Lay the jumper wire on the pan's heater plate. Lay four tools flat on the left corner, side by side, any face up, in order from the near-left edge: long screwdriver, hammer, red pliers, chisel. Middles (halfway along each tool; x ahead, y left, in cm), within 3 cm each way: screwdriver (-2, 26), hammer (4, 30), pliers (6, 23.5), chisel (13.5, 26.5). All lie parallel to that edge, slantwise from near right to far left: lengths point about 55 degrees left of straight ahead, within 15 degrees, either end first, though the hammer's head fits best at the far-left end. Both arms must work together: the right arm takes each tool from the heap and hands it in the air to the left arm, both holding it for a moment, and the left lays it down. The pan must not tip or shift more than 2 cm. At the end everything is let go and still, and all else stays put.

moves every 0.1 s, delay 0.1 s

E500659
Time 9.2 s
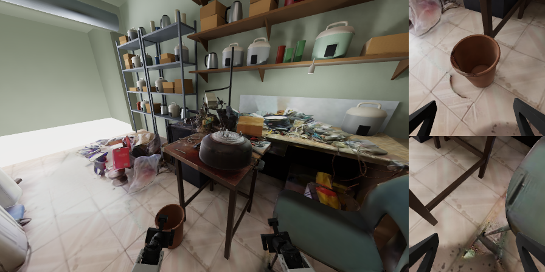C522 R590695365510564576599485499089e579661215 L441691370490560579598517500089e450661218 E500526

R498498501 E500660
R498498502 E500616
R499498501 E500542
R499498501 E500505
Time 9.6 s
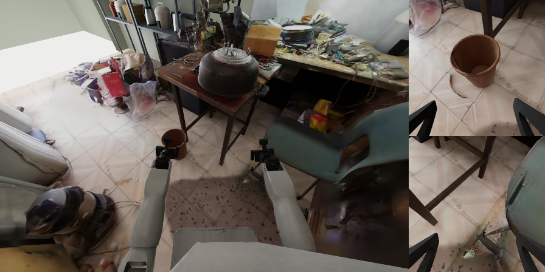C553 R590686359510564576599485499089e580653208 L442683362489560579598517500089e451652210 E500553

R499498501
R499498501
R500492500e500493500 L500493500e500493500
R500486500e500486500 L500487500e500486500
R500480500e500480500 L500480500e500480500
R500477500e500478500 L500477500e500478500
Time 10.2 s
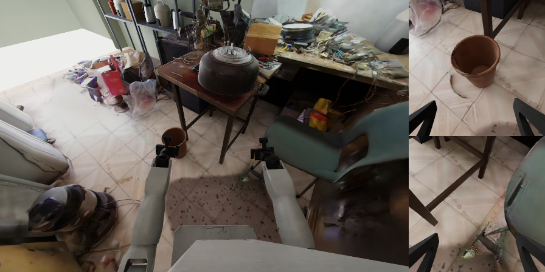C554 R589687361510564576599485499089e578653211 L440683365490560579598517499089e449653213 E500554

R500477500e500477500 L500477500e500477500
R500477500e500477500 L500477500e500477500
R500477500e500477500 L500477500e500477500
R499477500e500477500 L500477501e500477500
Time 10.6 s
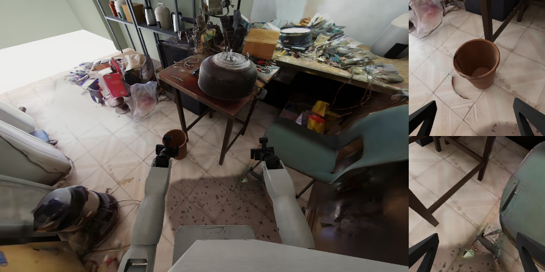C554 R589684360510564576599485499089e578650210 L440681364490560579598517500089e449650212 E500554

R500477500e500477500 L500477501e500477500
R500476500e500477500 L500477500e500478500
R500477500e500478500 L500477500e500478500
R500477500e500477500 L500477500e500478500
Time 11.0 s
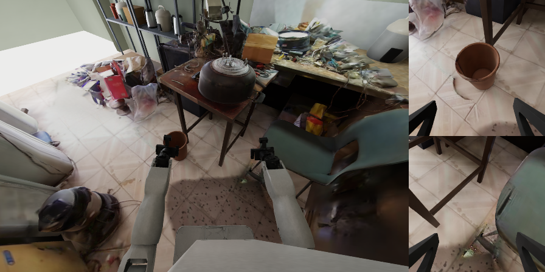C554 R590684359510564576599485499089e579651209 L442681363490560579598517500089e450651212 E500554

R500477501e500477501 L500477500e500477500
R500476501e500477500 L500477500e500477500
R500476500e500477500 L501477500e500477500
R500477500e500477500 L500477500e500477500
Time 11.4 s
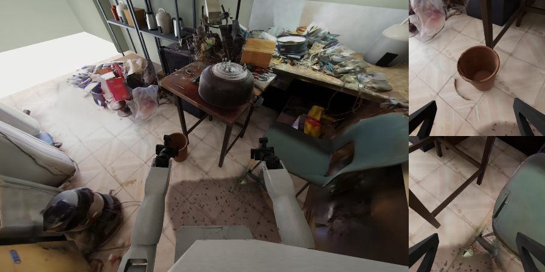C554 R589687363511564576599485498089e577653213 L440684369490560579598517499089e448653217 E500554

R500477500e500477500 L500477500e500477500
R500477500e500477500 L500477500e500477500
R500477500e500477500 L500477500e500477500
R500478500e500477500 L500477500e500477500
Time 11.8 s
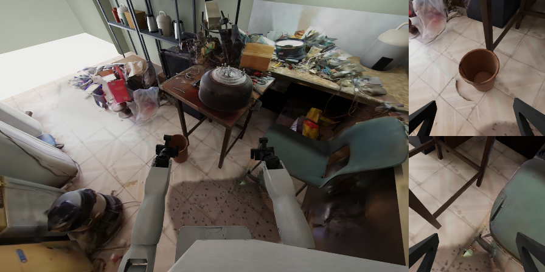C554 R589688359510564576599485500089e579654209 L440685363489560579598517500089e450654211 E500554

R500477500e500477500 L500477500e500477500
R500477500e500477500 L500477500e500478500
R500477500e500478500 L500477500e500478500
R500477500e500477500 L500477500e500477500
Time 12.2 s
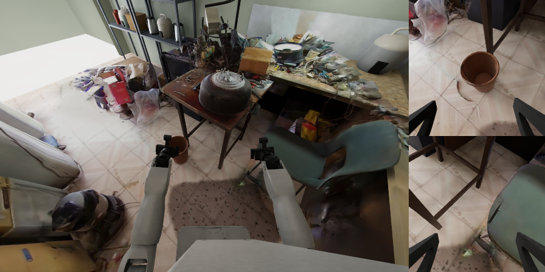C553 R586683363509564576599485500089e578649213 L438679366489560579598517501089e448649214 E500554

R500477500e500477500 L500477500e500477500
R500477500e500477500 L500477501e500477500
R499477500e500477500 L500477500e500477500
R500477500e500477500 L500477500e500477500
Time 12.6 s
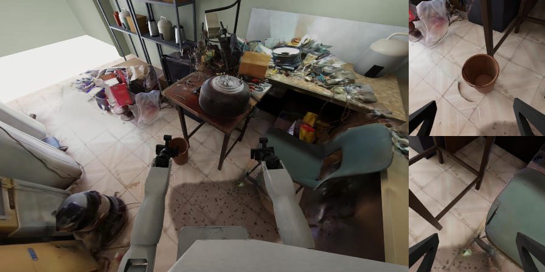C554 R591683357510564576599485499089e580650207 L442680361490560579598517499089e451650209 E500554

R500477500e500477500 L500477500e500477500
R500477500e500477500 L500477500e500477500
R500477500e500477500 L500477500e500478500
R500477500e500477500 L500477500e500478500
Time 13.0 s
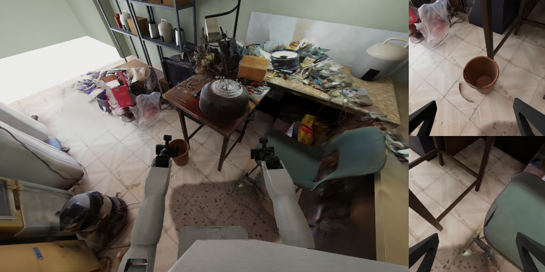C554 R589684360510564576599485499089e578651210 L441681364490560579598517500089e449650212 E500554

R500478500e500477500 L500477500e500477500
R500477500e500477500 L500477500e500477500
R500477500e500477500 L500477500e500477500
R500477500e500477500 L500477500e500477500
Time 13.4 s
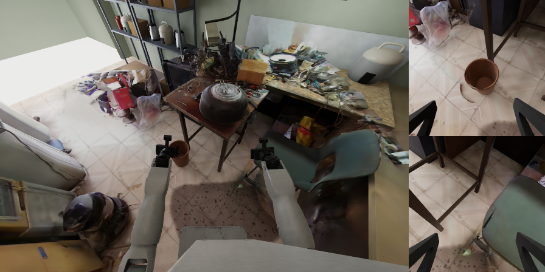C554 R586684360510564576599485500089e576651209 L438681363489560579598517500089e447650211 E500554

R500477500e500477500 L500478500e500477500
R500477500e500477500 L500477500e500478500
R501477500e500478500 L500477500e500478500
R500477500e500478500 L500477500e500478500
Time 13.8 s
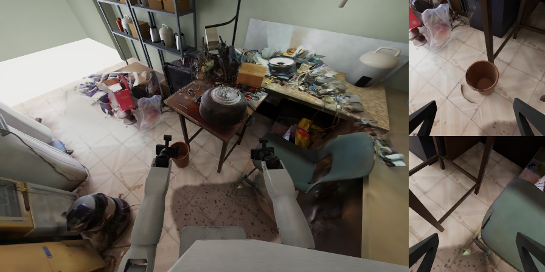C554 R592683359509564576599485501089e584650209 L443680360488560579598517502089e455649208 E500554

R500477500e500477500 L500477500e500477500
R500477500e500477500 L500477501e500477500
R500477500e500477500 L500477500e500477500
R500477500e500477500 L500477500e500477500
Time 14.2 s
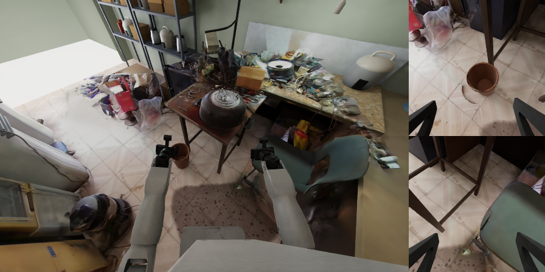C553 R587685357510564576599485499089e577652206 L439682360490560579598517500089e448651208 E500554

R500477500e500477500 L500477500e500477500
R500477500e500477500 L500477500e500477500
R499477500e500477500 L500477500e500477500
R500477500e500477500 L500477500e500477500
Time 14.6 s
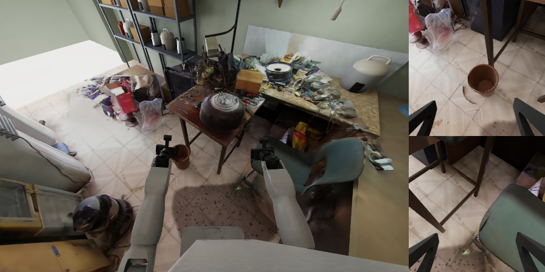C553 R589684360510564576599485499089e578650210 L440680365490560579598517499089e449650213 E500554

R500477500e500477500 L500477500e500477500
R500477500e500477500 L500477500e500477500
R500477500e500477500 L500478500e500477500
R500477500e500477500 L501477500e500477500
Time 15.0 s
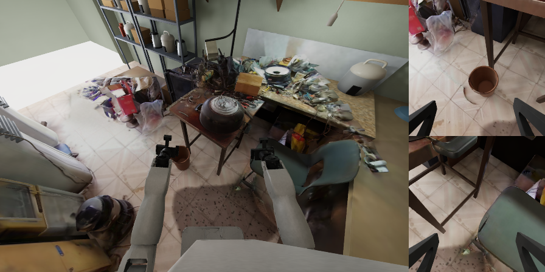C554 R591688357510564576599485499089e580655207 L443685362490560579598517499089e451654210 E500554

R500477500e500478500 L500477500e500478500
R500477500e500478500 L500478500e500478500
R500477500e500477500 L500477500e500477500
R500477500e500477500 L500477500e500477500
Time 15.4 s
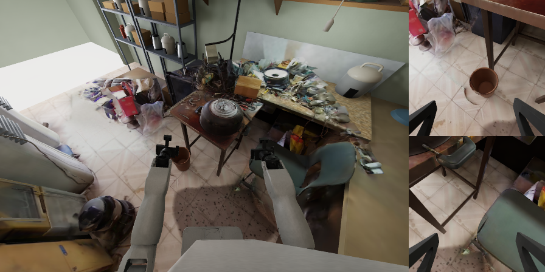C553 R591686358510564576599485499089e580653208 L443683363490560579598517499089e451652211 E500554

R500476500e500477500 L500477500e500477500
R500483500e500483500 L500483500e500483500
R500490500e500490500 L500490500e500490500
R500496500e500495500 L500496500e500495500
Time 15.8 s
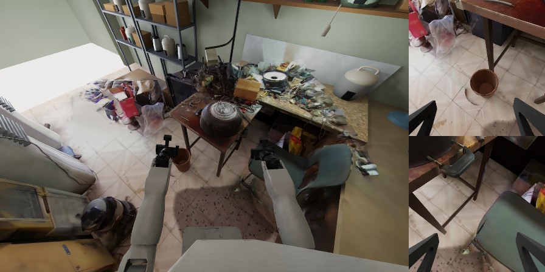C554 R589686361510564576599485500089e579653211 L440683364489560579598517500089e450653212 E500554

R500498500e500497500 Le500497500
Re500497500 Le500497500
Re500497500 Le500497500
hold
hold
R500498500
hold
hold
R500498500 L500498500
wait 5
R500498500
hold
R499496500499499500465 L501497499499503501460
R498493500499499500465 L502496498499506502460
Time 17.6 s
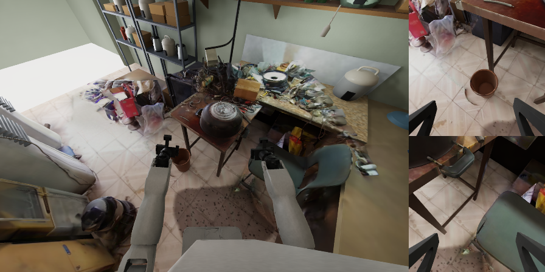C554 R589687361510564576599485500089e579653211 L440683364489560579598517500089e450653212 E500554

R496488500498497501480 L501493496498511504465
R493485500497496501500 L500492493496514505485
R494482501496495500500 L500492491496517507500
R494479502497495500500 L498490492496518508500
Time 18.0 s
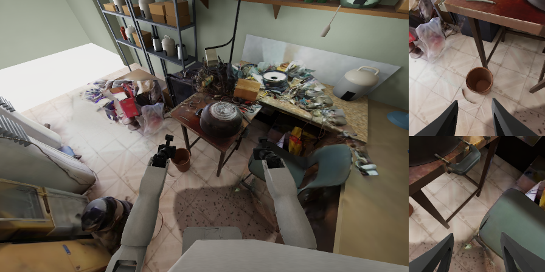C554 R586684359506568573599487504054e581653211 L444682362501563577596520482039e438651212 E500554

R494478502497495501500 L499490491496518508500
R494479501496495501500 L499489492496518508500
R493479501496495500500 L500489493496519507500
R493478502497495500500 L500487495497519507500
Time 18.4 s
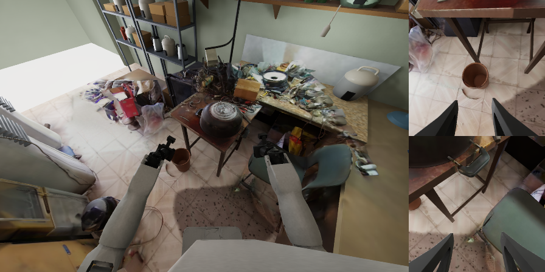C554 R583678359500572569599488512054e587651214 L446680357516570570586525456039e419644212 E500554

R493478500496495501500 L498484496497518508500
R495477499495495501500 L498483495496518508500
R500476500495496499500e604451526 L499482495496518507500
R502476500494495498500e611448534 L498483497497518507500
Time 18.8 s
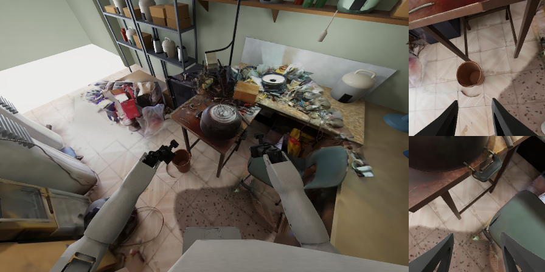C554 R579679357493574567598492519054e596650213 L450685352526575560571527435039e408638214 E500554

R500475498492494498500e610442540 L500485497498518507500
R498473496491492499500e604438543 L502486496497518506500
R499471495490492499500e598434545 L501486496497519506500
R501470494490492498500e591431546 L501486497497519507500
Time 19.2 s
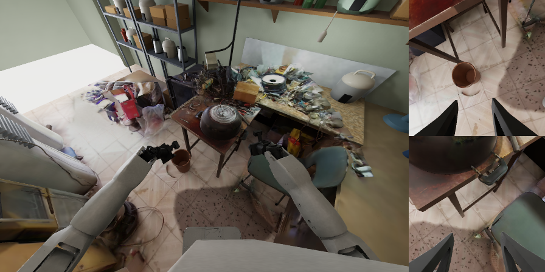C554 R577675358489577563597494523054e618642221 L453683349536582545546527415039e396629223 E500554

R502468494490492498500e583430547 L499486498498518507500
R502467495490492498500e574430546 L501485498498518506500
R504466496490492498500e564431544 L501487496497518506500
R504465498491493499500e555434542 L501488496496518507500
